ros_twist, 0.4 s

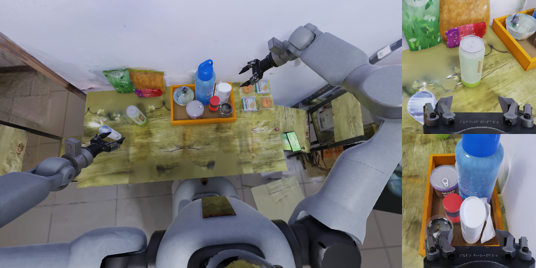R 613 -205 233, 5 57 -82, 100 -8 0, 69. L 388 416 187, 60 -28 -75, -41 -91 1, 74. Camera 160 34 957, 25 -3 -97, -8 -100 1

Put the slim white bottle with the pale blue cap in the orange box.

right_twist: {linear: {x: 0.000, y: 0.000, z: 0.000}, angular: {x: 0.00, y: 0.00, z: 0.00}}
right_gripper: {position: 0.069}
left_twist: {linear: {x: -0.017, y: 0.117, z: -0.002}, angular: {x: 0.01, y: 0.02, z: -0.12}}
left_gripper: {position: 0.074}
